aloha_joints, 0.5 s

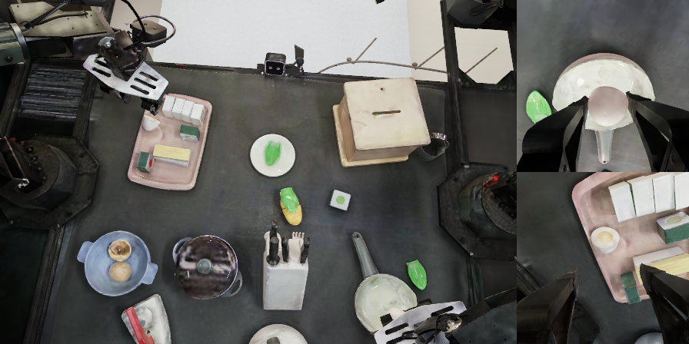R joints 37 -14 39 1 66 -32, -150 -265 103, -1 -1 -100, 38 93 -2, 56. L joints 45 1 31 3 59 -70, 223 243 73, 1 1 -100, 38 -92 -1, 35. Camera 168 -21 748, -29 0 -96, -6 100 2
[0.785, 0.012, 0.537, 0.052, 1.036, -1.230, 0.48, 0.646, -0.251, 0.680, 0.013, 1.154, -0.557, 0.76]

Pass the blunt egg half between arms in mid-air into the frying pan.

[0.777, 0.068, 0.586, 0.056, 0.937, -1.244, 0.14, 0.512, -0.353, 0.957, 0.213, 0.790, -0.768, 0.76]
